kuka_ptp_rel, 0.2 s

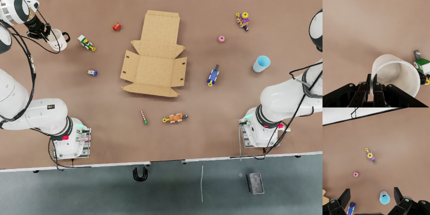R joints -6 3 1 -87 -1 93 7, 587 -575 483, 7 -4 -100, -18 -98 2, 88. L joints 5 9 8 -128 -1 134 -13, 513 647 155, -5 -1 -100, 43 -90 -2, 8. Camera -255 16 1139, 31 0 -95, -6 -100 -1

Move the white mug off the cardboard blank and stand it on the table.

R: GRIP(89.0)
L: PTP_REL {A1 0.96, A2 2.39, A3 0.21, A4 1.04, A5 -0.63, A6 1.51, A7 1.21}
L: GRIP(0.0)
